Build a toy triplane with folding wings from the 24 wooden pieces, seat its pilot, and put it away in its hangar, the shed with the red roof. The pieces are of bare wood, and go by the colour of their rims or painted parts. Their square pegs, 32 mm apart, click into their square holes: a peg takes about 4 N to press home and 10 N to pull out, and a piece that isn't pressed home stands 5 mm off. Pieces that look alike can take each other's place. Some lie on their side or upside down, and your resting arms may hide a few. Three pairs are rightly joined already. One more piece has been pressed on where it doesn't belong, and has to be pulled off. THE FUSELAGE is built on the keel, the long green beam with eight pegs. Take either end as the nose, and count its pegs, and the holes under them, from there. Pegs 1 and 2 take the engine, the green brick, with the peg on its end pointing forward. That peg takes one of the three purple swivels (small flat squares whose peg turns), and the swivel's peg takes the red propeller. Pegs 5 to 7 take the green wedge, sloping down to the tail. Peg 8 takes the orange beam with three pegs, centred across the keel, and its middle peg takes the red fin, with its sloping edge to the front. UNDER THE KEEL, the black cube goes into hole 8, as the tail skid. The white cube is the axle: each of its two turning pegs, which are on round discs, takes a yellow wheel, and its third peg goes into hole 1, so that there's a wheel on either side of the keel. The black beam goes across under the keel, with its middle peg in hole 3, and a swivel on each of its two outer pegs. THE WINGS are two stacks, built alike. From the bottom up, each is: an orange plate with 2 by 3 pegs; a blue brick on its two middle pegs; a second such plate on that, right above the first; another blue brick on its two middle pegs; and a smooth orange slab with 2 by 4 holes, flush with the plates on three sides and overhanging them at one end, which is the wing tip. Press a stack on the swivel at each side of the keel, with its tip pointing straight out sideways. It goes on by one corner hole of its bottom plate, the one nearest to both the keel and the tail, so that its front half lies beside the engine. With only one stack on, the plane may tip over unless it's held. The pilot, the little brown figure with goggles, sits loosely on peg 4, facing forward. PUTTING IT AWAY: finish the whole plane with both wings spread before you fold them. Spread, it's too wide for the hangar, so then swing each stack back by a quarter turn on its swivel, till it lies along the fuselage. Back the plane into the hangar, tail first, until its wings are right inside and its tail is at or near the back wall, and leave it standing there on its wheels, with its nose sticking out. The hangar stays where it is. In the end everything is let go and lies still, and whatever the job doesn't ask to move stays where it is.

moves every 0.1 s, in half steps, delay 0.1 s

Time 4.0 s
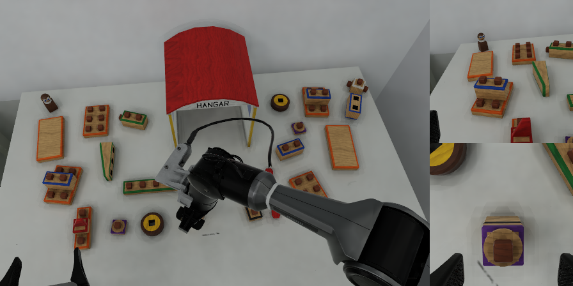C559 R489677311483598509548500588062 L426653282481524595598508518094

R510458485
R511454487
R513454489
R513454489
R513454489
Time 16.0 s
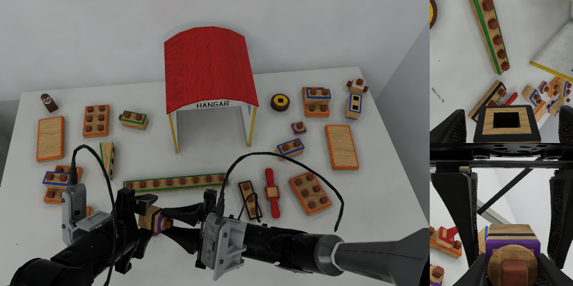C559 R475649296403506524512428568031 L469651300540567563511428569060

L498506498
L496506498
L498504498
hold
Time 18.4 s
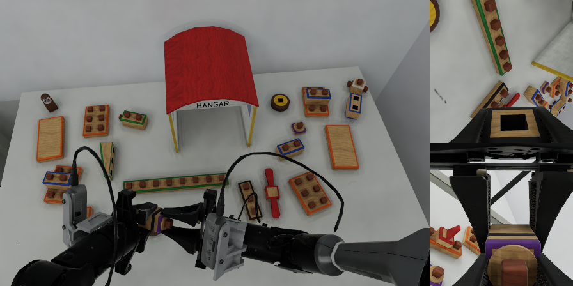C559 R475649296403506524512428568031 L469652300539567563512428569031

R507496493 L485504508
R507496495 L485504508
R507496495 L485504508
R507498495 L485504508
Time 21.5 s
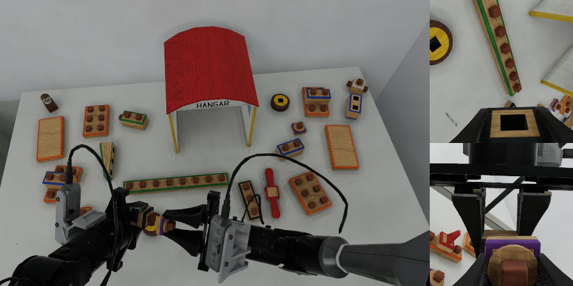C559 R476648295403504523513428569031 L463657302532572562515431571031

L458564479471504525490
L464554480476504522490
L460554476473506523490
L455558471469506525490
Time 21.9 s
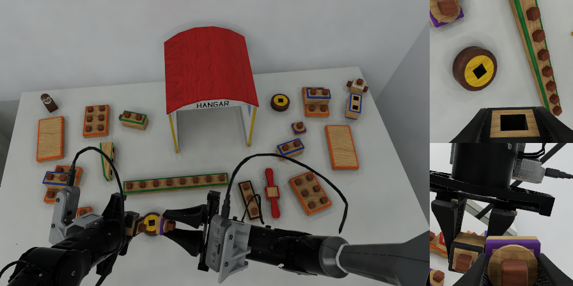C559 R476648295403504523513428569031 L457666300524582552523443579031

L463548472472506521490
L457548467470506519490
L452552461466506521490
L461540466470506517490
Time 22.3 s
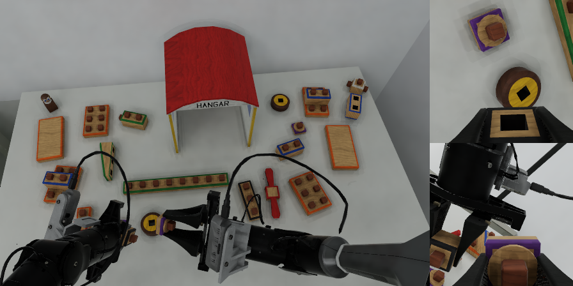C559 R476648295403504523513428569031 L451674296516590540530457585031

L458542457466506517490
L451544449462508518490
L461536454466506515490
L459536447464508514490
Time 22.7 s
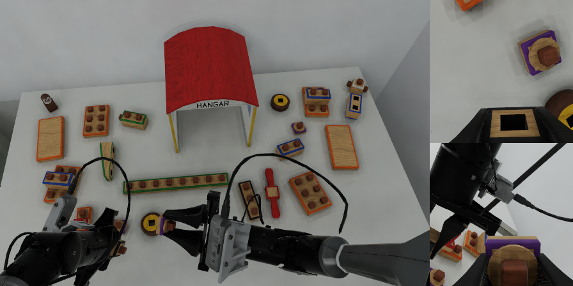C559 R476648295403504523513428569031 L445681292509596525534473590031

L459534445464506514490
L463530448465506512490
L469530450469506511490
L477530453473504507490
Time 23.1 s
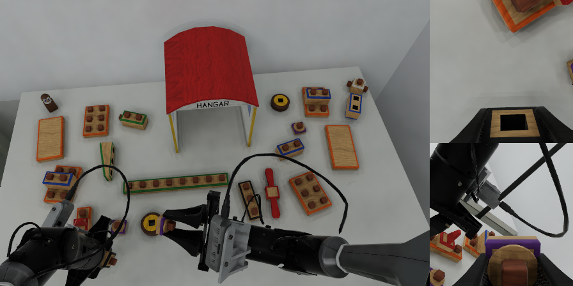C559 R476648295403504523513428569031 L439686287504599513537487592031

L479530456475504505490
L483528456477504506490
L484524458479504506490
L490522461481502504490
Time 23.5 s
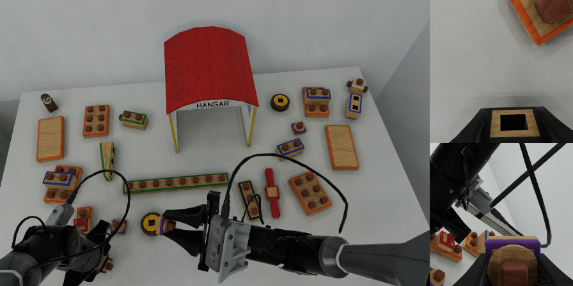C559 R476648295403504523513428569031 L437690286502600507539493592031

L492520463483500504490
L494516465486500503490
L494516465486500503490
L494516465486500503490
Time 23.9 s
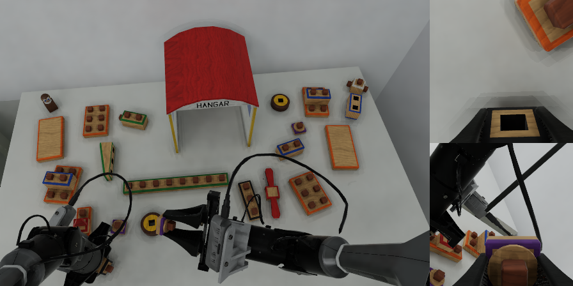C559 R476648295403504523513428569031 L436692285501600506540494591031

L494514463484500502490
L494512463484500502490
L494508463486500503490
L494506465486500503490
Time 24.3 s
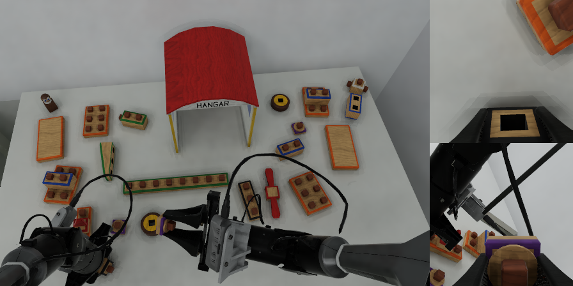C559 R476648295403504523513428569031 L436694285501600505540494592031

L494504465486500503490
L494504465486500503490
L496504465486500503490
L495504467486500503490
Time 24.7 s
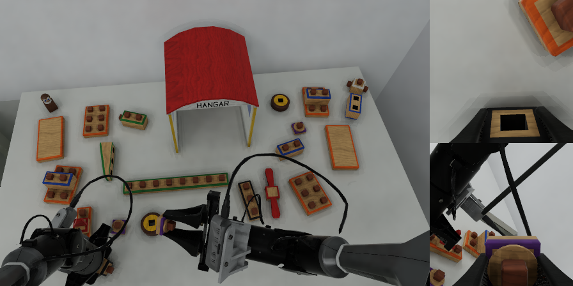C559 R476648295403504523513428569031 L436694285501600505540495591031

L497502476490500501490
L500500484492500501490
L499500490
L501500494
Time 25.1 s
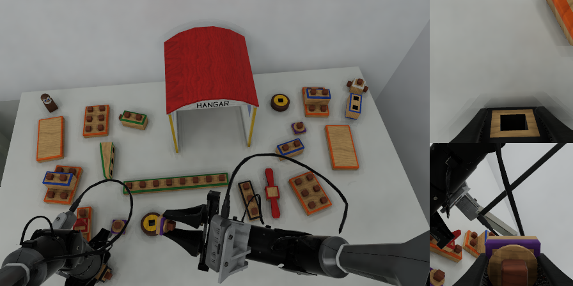C559 R476648295403504523513428569031 L436695282500600500540500592031

hold
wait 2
R500506520489508493490 L502500502500500500514
R500512542475516487490 L502500502500500500514
R502516557467522485490 L502500500500500498512
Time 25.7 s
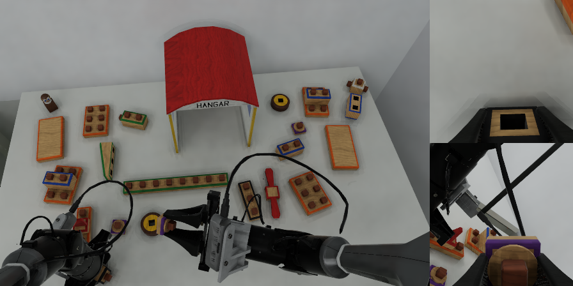C559 R476649296403508525512430571031 L436695281500600499540501592037

R503514565465526486490
R507514563463526488490 L500470502
R510516559463528488490 L500440502
R512514554467526488490 L502416504
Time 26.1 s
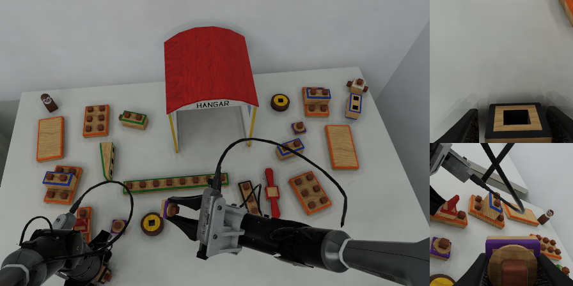C559 R477654305409523534517444581031 L436693281500600498541501591044

R513514546471524491490 L501406506
R512510539477520494490 L504418504
R514510538475522493490 L504448502
R518514540471524491490 L504474502
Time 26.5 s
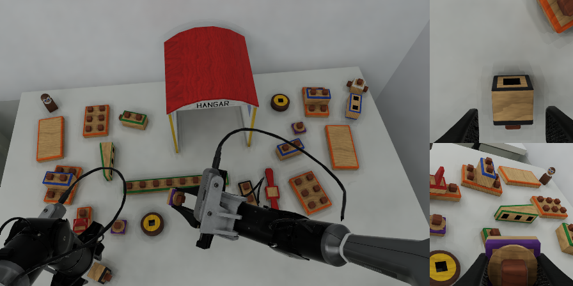C559 R480658311416536541524457587031 L435680281500600498540501592044

R524518541467528490490 L504488504
R528520539467528490490 L503492506
R530522535467530490490 L503492508
R531522531467530490490 L503492508
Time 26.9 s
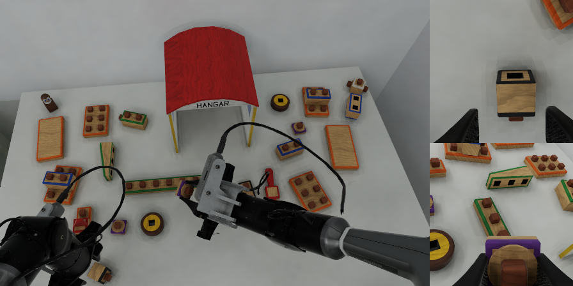C559 R484662316425549545536472589031 L435678280500600498540502592044

R533522528467530488490 L503494508
R535524526467530488490 L502496504
R538526522469530489490
R540528518469532489490
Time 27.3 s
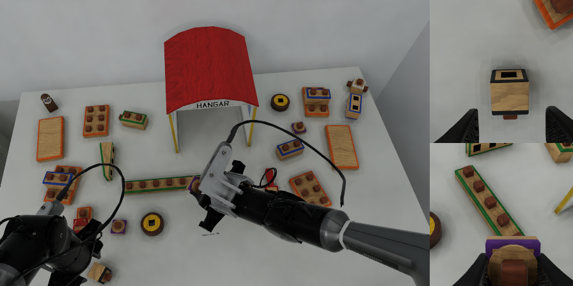C559 R490667319437562547550486585031 L436678281501600499540501592044

R541530512469532487490
R543532511467532485490
R548534507470532483490
R550536505470530481490
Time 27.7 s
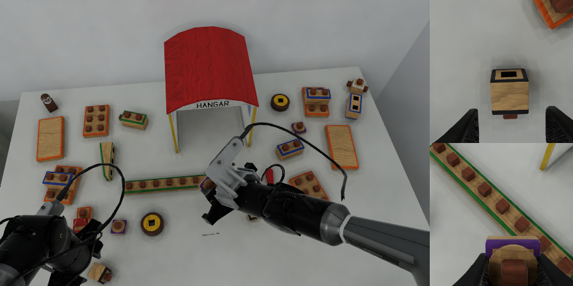C559 R496670320448572546565498576031 L436678281501600499540501592044

R552540499468532481490
R555540498468532481490
R555538492468534479490
R558538488468534479490
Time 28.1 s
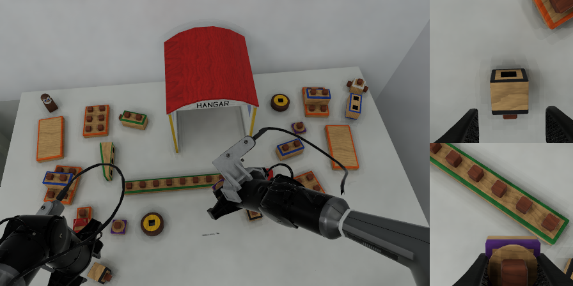C559 R503674320461582541578506563031 L436678281501600499540501592044

R560536484468534477490
R564536483468534475490
R563534478468530475490
R559532478472528475490
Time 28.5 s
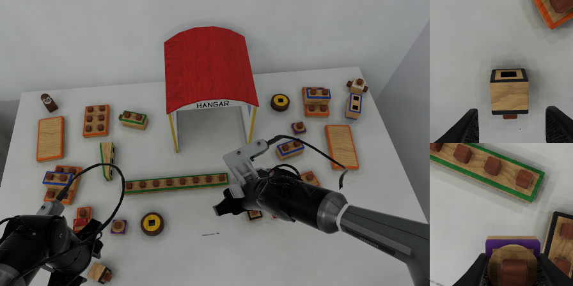C559 R510677317474590534589509545031 L436678281501600499540501592044

R554528480476522477490
R542522484482514480490
R540520486484510480490
R538520486486508480490
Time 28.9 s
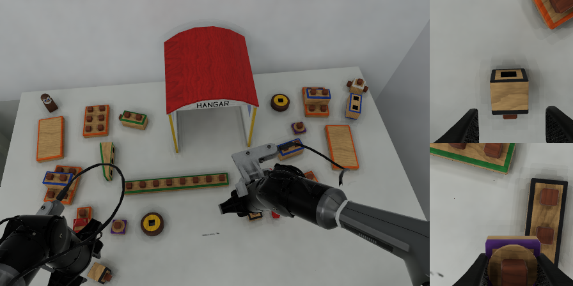C559 R514679315482594527594508533031 L436678281501600499540501592044

R540522484484510480490
R542522484484510480490
R542520482484510478490
R542520482484510478490
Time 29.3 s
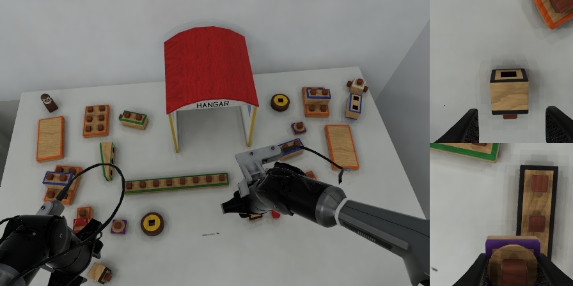C559 R516680314485596524596508528031 L436678281501600499540501592044

R538518484486506480490
R533518487488502481490
R529516489490500483490
R529516491492500483490
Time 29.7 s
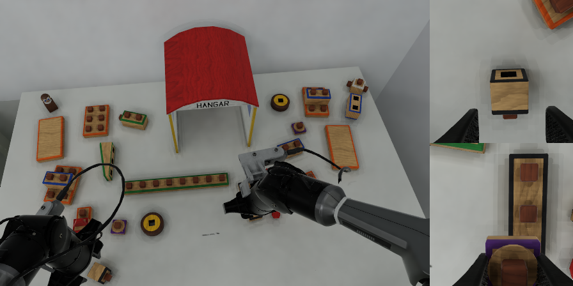C559 R518680313488597522597507524031 L436678281501600499540501592044

R529514491492500483490
R529514491492500483490
R525512493494498485490
R519508496497498490490
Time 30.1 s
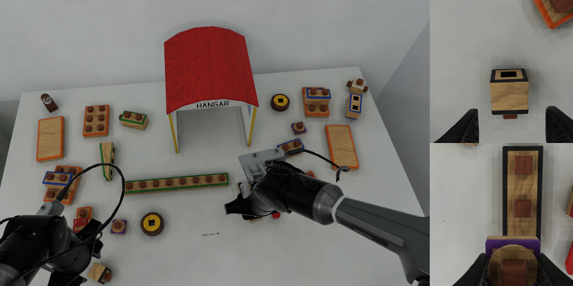C559 R519681312492598519597504523031 L436678281501600499540501592044

R512504497499498494490
R508502499
R504502498
hold
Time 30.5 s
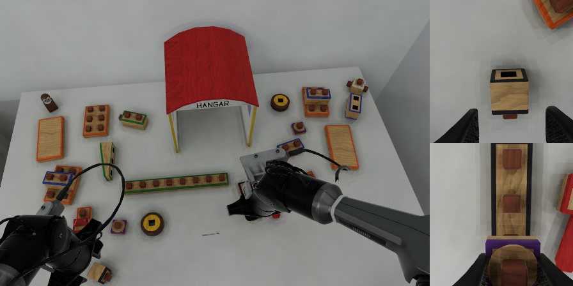C559 R521682312494598519597501524031 L436678281501600499540501592044

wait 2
R502504500
R502508502
R502514502
R500518502
R498520502
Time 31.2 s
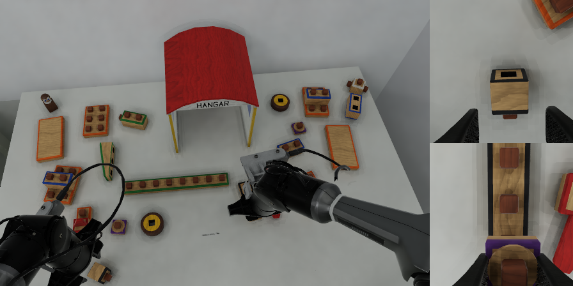C559 R522683312495598518597500524031 L436678281501600499540501592044

R500516500
R500510498
R500506498
R500504500
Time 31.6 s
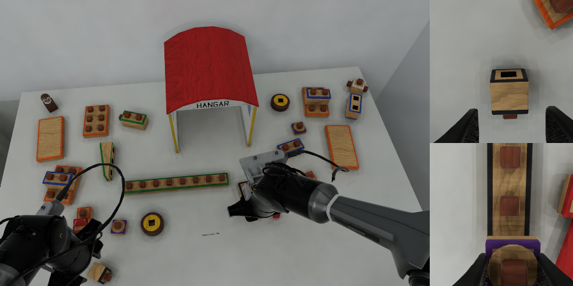C559 R522685312495598518597500524031 L436678281501600499540501592044

hold
hold
hold
hold
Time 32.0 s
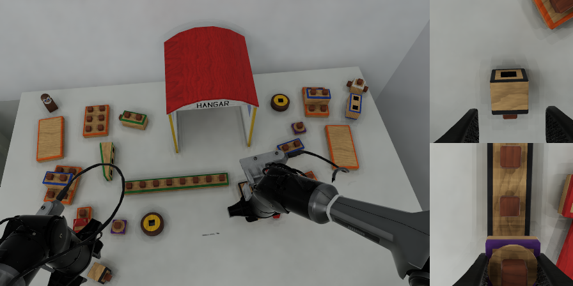C559 R522685312495598518597500525031 L436678281501600499540501592044

hold
hold
hold
R498504500500502500490
R498508500
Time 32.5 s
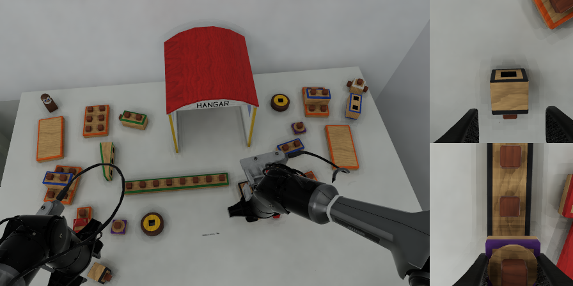C559 R522685312495598518597501524031 L436678281501600499540501592044

R498510500
R498510500
R498508498
R496506498
